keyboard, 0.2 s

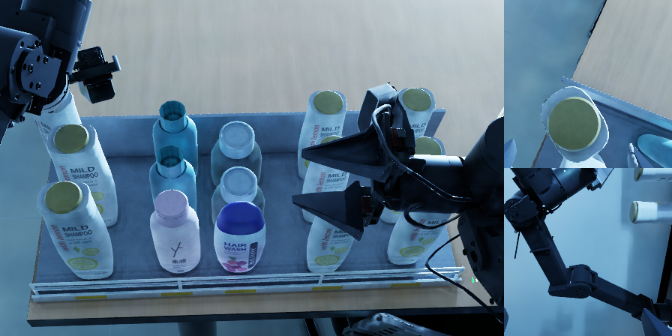R 80 545 322, -100 0 3, 0 100 0, 85. L -223 618 478, -23 81 54, 92 1 38, 73. Camera 872, 3 85 52, 100 -4 0

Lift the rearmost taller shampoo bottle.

L> a3 f3 w7
